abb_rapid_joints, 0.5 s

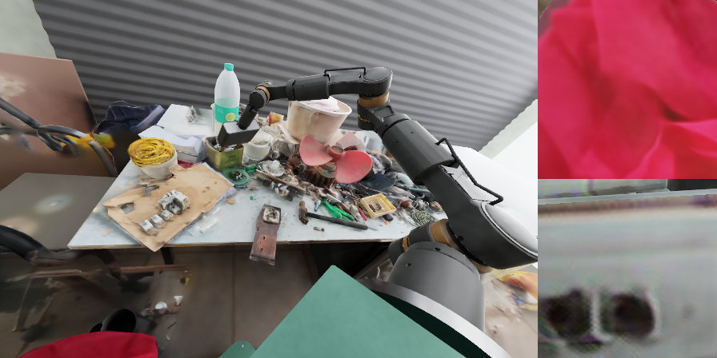R joints 28 58 142 60 -79 43 31, 739 -423 94, 47 -2 -88, -4 -100 0, 63. L joints -84 -90 104 -102 18 46 -23, 470 418 -344, 58 0 -81, 4 -100 3, 72. Base. Head -42 45. Camera 178 -33 511, 49 -61 -63, -65 -73 21
T_ROB_R: MoveAbsJ [28.2,58.4,141.6,60.2,-79.4,42.6,31.5], vmax, fine, tool0;
T_ROB_R: g_MoveTo 63.0;
T_ROB_L: MoveAbsJ [-84.3,-90.5,104.4,-101.7,17.9,45.5,-22.8], vmax, fine, tool0;
T_ROB_L: g_MoveTo 71.9;
Set_base [0.0,0.0,0.0];
Set_head [-42.4,44.7];

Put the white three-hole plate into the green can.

T_ROB_R: MoveAbsJ [27.6,58.4,141.2,60.3,-79.7,41.8,31.9], vmax, fine, tool0;
T_ROB_R: g_MoveTo 72.0;
Set_head [-42.3,44.6];
